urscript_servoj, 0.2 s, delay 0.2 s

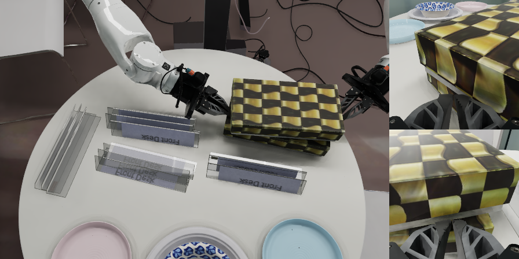R joints -46 -50 16 -74 45 -3 31, 488 4 67, 32 85 -42, 94 -35 0, 0. L joints 45 -34 -13 -47 -66 -22 -52, 516 308 69, 56 -71 -42, -79 -61 -1, 0. Camera 964 -94 803, -50 1 -87, 2 100 0
servoj([-0.8045, -0.8747, 0.2786, -1.2915, 0.7777, -0.0458, 0.5324]) # right
rq_move(255) # right
servoj([0.7872, -0.6001, -0.2216, -0.8253, -1.1604, -0.3853, -0.9007]) # left
rq_move(255) # left

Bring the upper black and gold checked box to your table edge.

servoj([-0.8136, -0.8947, 0.2972, -1.2893, 0.7600, -0.0267, 0.5252]) # right
servoj([0.7897, -0.5849, -0.2159, -0.8689, -1.1499, -0.3723, -0.8707]) # left
